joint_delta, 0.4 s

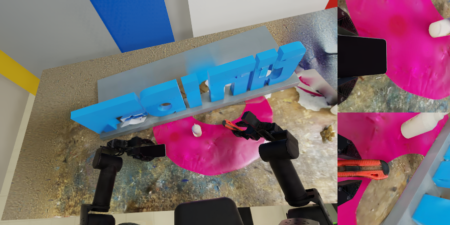R joints -9 -23 7 -114 23 55 68, 480 -190 53, 40 50 -77, 78 -63 0, 37. L joints -13 50 -12 -91 -3 6 -84, 404 289 38, -1 -58 -82, -100 1 1, 74. Camera 146 -40 1091, 42 19 -89, -5 -97 -23

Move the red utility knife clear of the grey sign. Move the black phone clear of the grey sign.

R500498500499499500499463 L499505499498506498503458
